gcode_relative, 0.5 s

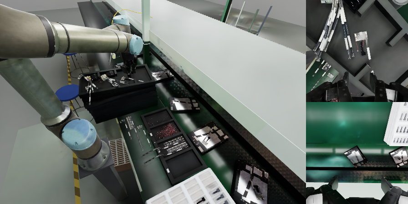R 373 -470 546, 48 -1 -88, 1 100 0, 88. L 334 757 315, 7 0 -100, 81 59 5, 46. Camera 148 10 830, 28 64 -72, 91 -41 0

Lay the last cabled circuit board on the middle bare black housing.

T2 G91 G1 X-33.5 Y58.1 Z-41.0 A-0.1 B2.9 C9.7 S45.7
